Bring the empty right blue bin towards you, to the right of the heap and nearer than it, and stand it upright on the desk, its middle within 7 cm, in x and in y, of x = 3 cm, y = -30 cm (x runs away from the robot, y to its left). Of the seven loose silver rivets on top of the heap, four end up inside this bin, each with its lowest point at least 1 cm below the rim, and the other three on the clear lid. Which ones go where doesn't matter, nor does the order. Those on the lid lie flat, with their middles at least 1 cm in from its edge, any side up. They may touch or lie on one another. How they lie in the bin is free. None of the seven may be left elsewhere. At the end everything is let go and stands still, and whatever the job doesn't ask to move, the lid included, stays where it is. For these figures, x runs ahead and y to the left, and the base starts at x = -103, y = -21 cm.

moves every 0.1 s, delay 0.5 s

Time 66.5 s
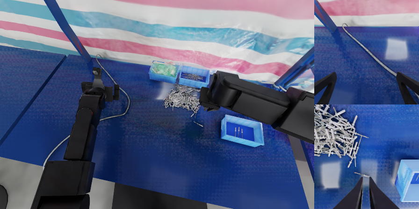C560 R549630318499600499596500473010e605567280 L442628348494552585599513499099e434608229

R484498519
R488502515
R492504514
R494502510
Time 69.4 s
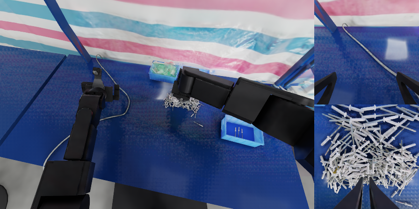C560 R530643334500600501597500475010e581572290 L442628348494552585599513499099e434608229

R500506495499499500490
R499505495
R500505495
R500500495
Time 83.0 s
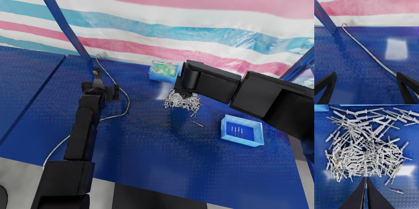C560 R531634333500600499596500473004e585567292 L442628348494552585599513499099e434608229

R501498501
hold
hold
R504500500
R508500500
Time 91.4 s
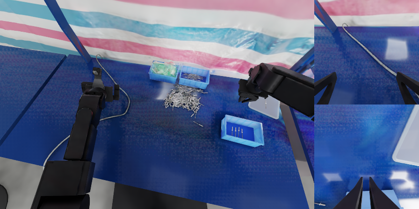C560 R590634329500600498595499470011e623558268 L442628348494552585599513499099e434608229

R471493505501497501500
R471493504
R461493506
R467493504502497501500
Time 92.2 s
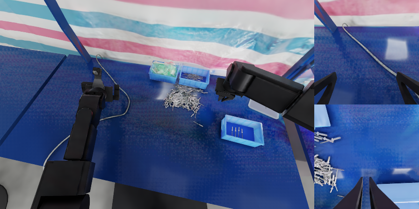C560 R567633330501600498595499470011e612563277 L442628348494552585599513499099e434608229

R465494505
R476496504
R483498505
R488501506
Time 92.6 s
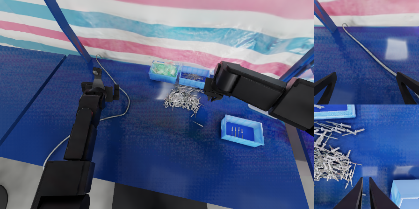C560 R555633330500600498596500471011e605565282 L442628348494552585599513499099e434608229

R493501506
R497505504
R502507504
R501509503
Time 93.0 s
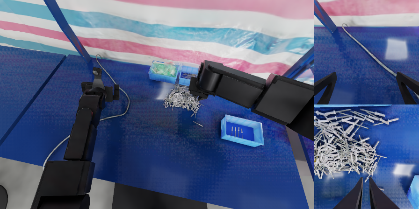C560 R543632330499600499596501473011e597566287 L442628348494552585599513499099e434608229

R500509501
R500509499
R502508500
R502508501
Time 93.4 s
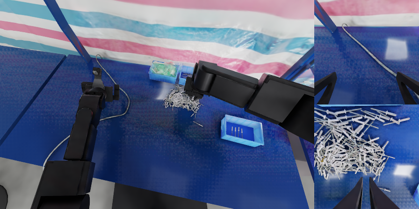C560 R540633331499600500596501473011e594567288 L442628348494552585599513499099e434608229

R502508501
R502505501
R502502501
R503501502
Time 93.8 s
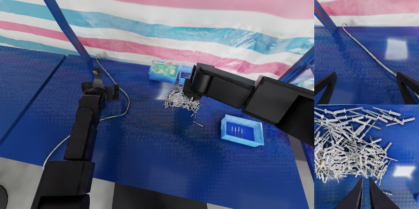C560 R540636331499600500596501474011e593568288 L442628348494552585599513499099e434608229

R503501502
R502501502
hold
hold
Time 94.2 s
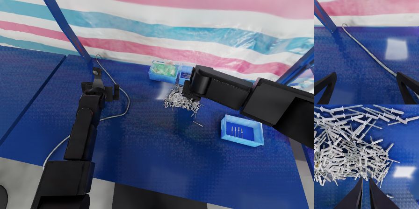C560 R540638331499600500596500473011e592569287 L442628348494552585599513499099e434608229

hold
hold
R500503501
R501505501500499500500
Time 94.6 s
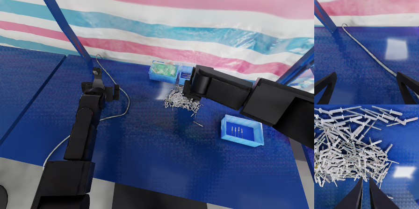C560 R540638331500600500596500473011e592569287 L442628348494552585599513499099e434608229

R501508499
R501510498499499500500
R500511497
R500510498
R500508497
R499507497
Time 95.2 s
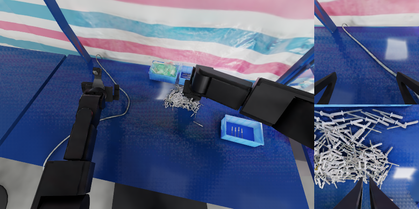C560 R540639332500600501597500474011e592570287 L442628348494552585599513499099e434608229

R499506497
R499506497
R499506495
R499506494
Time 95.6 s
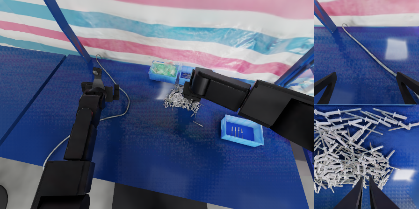C560 R541642332500600501597500475011e591571287 L442628348494552585599513499099e434608229

R499505495499500500490
R499504496499500500490
R497504495
R497504495
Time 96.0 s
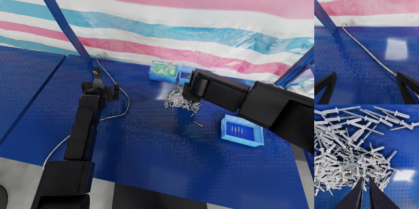C560 R541643332500600501597500475011e591572286 L442628348494552585599513499099e434608229

R497499495
R498493496
R498485499
R498477503
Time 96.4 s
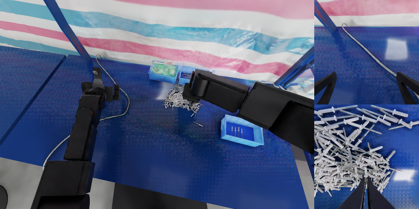C560 R541643332500600501596500474004e591572286 L442628348494552585599513499099e434608229

R498471506
R501468507
R504480504
R504490502
R503496500
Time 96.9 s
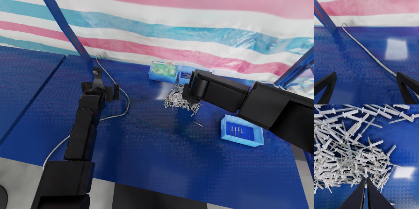C560 R539641330500600498596500473004e591571287 L442628348494552585599513499099e434608229

R503496500
R504496501
R504496501
R503496502
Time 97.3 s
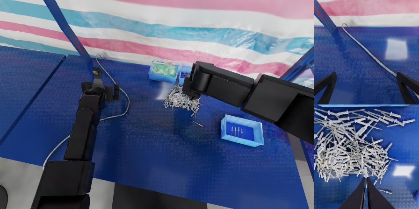C560 R539634332499600499597500474004e592567289 L442628348494552585599513499099e434608229

R501496502
R500498501
hold
hold
hold
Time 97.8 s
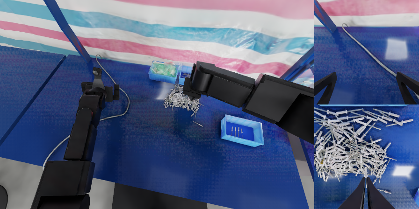C560 R540634331500600500597500474004e593567289 L442628348494552585599513499099e434608229

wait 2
R504500500
R508500500
R518501500
R525501499
R534502498
R537502498
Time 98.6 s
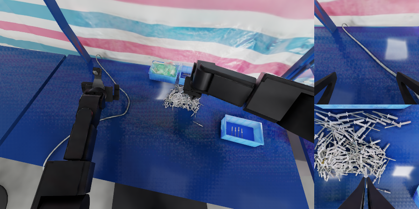C560 R540633332500600500597500475004e594566288 L442628348494552585599513499099e434608229

R531504496
R530506493
R531505493
R537505495
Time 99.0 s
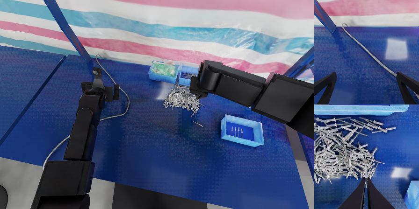C560 R550632333501600501597499476004e600564286 L442628348494552585599513499099e434608229

R540505496499503500497
R538506495499503501497
R539506495
R544507495498503499497
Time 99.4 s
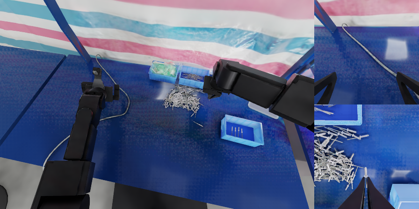C560 R563632332500600501597500476004e609561281 L442628348494552585599513499099e434608229

R544507497498504499497
R543508496498504499497
R544508496499503499497
R545508495499503499497
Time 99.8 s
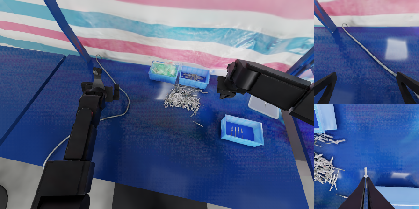C560 R576632332499600501597502477004e617558275 L442628348494552585599513499099e434608229

R546508495498504499497
R545508495498504499497
R545507495499504499497
R545507495499504500497
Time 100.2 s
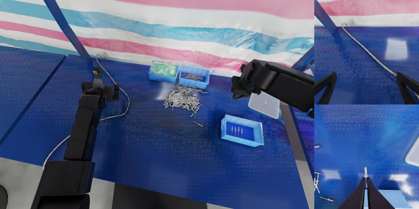C560 R590632332499600501597501477004e623555270 L442628348494552585599513499099e434608229

R546508494498504500497
R543510495498505499497
R533509495499505499497
R525511496499504499497
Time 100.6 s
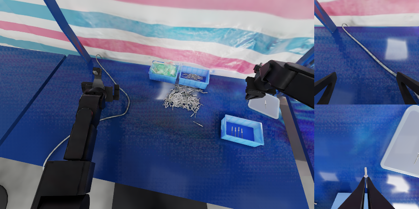C560 R605633332499600501597501477004e628551266 L442628348494552585599513499099e434608229

R521513496
R517513495499503500497
R511515495e497511498
R507517495
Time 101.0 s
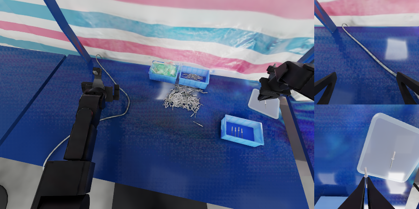C560 R619634331500600501597501475004e630549264 L442628348494552585599513499099e434608229

R507518495
R501517497
R500516497
R501513496
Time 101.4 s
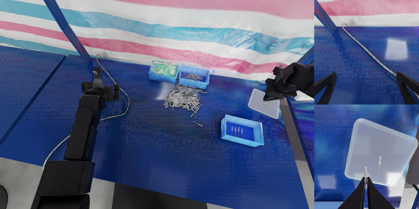C560 R624636331500600502596501474004e630550263 L442628348494552585599513499099e434608229

R501514495
R499515496
R498516496
R497513496
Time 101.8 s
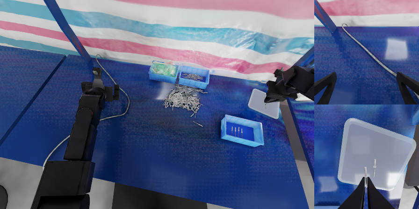C560 R627639331500600501596501473004e630551263 L442628348494552585599513499099e434608229

R498510496
R499509496
R499509496
R499509496
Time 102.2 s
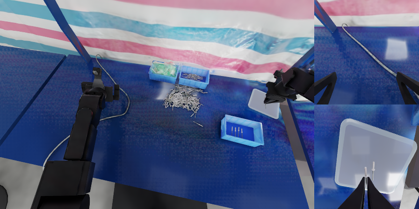C560 R627641331500600501596501473004e629552263 L442628348494552585599513499099e434608229

R498507497
R499503499
hold
hold
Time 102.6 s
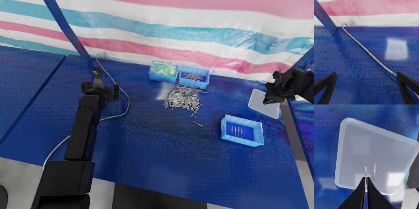C560 R627642331500600501596500472004e629553264 L442628348494552585599513499099e434608229

R500501500499500500514
R500500500499500500507
R500495501
R500491501
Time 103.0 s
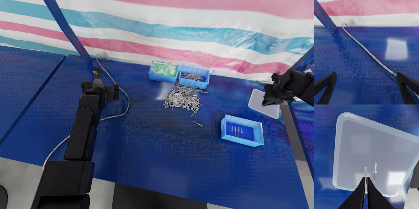C560 R627643330499600500596501472004e628554264 L442628348494552585599513499099e434608229

R495481502
R488474503
R477473506502497500500
R468476510503497500500
R470483510503496501500
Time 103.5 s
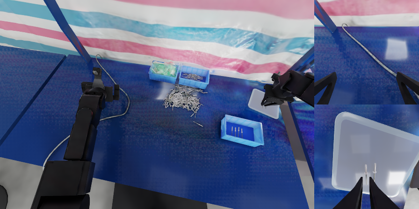C560 R627643330500600499596500471010e628554264 L442628348494552585599513499099e434608229

R469488508502497501500
R466491507
R454493509501496502500
R449493510502495502500
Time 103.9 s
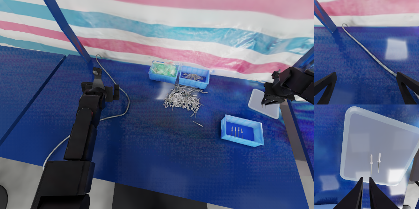C560 R621637329501600498595499470010e629552263 L442628348494552585599513499099e434608229

R453493508501496501500
R454493507501496501500
R454492508502496501500
R453492507501496501500
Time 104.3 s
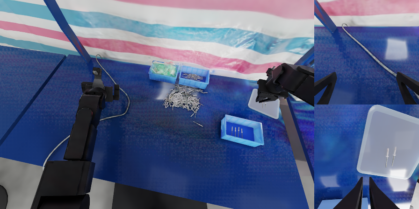C560 R610635331501600499595499469010e628553265 L442628348494552585599513499099e434608229

R454492507501496501500
R469493506501496502500
R470493505501497501500
R468493505
